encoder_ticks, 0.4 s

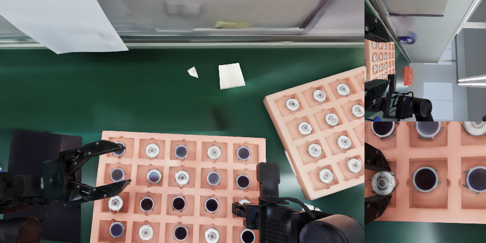R joints 30 -21 13 -109 -55 57 -41, 107 -196 27, 5 0 -100, -7 -100 0, 40. L joints 20 22 -6 -76 31 -42 -83, 218 111 285, 21 -97 10, -98 -21 0, 63. Camera 179 5 785, 24 -2 -97, -2 -100 2
2386,1811,2199,811,1423,2692,1583,40,2281,2296,1977,1186,2398,1565,1102,63

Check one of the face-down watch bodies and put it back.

2400,1808,2185,781,1407,2705,1566,32,2281,2296,1977,1186,2398,1565,1102,63
